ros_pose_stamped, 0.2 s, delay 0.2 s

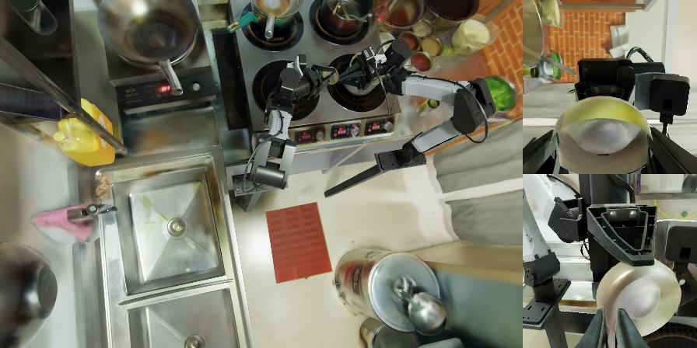R 254 3 607, -16 99 -1, 99 16 -1, 9. L 266 43 607, 26 -97 -1, 2 0 100, 57. Camera -201 440 1415, 21 -14 -97, -18 -98 10
right_pose: {position: {x: 0.2535, y: 0.0028, z: 0.6073}, orientation: {x: -0.463, y: -0.539, z: -0.452, w: 0.540}}
right_gripper: {position: 0.0088}
left_pose: {position: {x: 0.2661, y: 0.0433, z: 0.6069}, orientation: {x: 0.703, y: 0.100, z: 0.086, w: 0.698}}
left_gripper: {position: 0.0568}

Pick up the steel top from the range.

right_pose: {position: {x: 0.2532, y: -0.0124, z: 0.6074}, orientation: {x: -0.461, y: -0.540, z: -0.450, w: 0.542}}
right_gripper: {position: 0.0498}
left_pose: {position: {x: 0.2523, y: 0.0319, z: 0.6061}, orientation: {x: 0.707, y: 0.074, z: 0.060, w: 0.701}}
left_gripper: {position: 0.0515}
